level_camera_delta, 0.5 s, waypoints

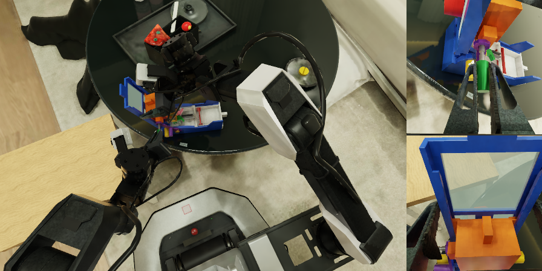R -157 578 307, -86 50 -10, -11 0 99, 84. L -123 634 232, 17 41 90, 82 -57 10, 13. Camera 742, 0 94 34, 100 0 0

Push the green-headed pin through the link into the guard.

R500500500500500500488 L504498500501501500487
